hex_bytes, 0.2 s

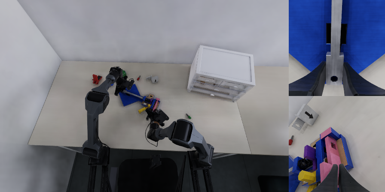R 68 941 373, 11 50 86, 66 61 -44, 0. L -166 955 539, 5 100 -2, -38 0 -92, 20. Camera 992, -1 89 46, 100 1 0

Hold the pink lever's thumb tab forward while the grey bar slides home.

800800800800800800FFF83B805802800800800E8A
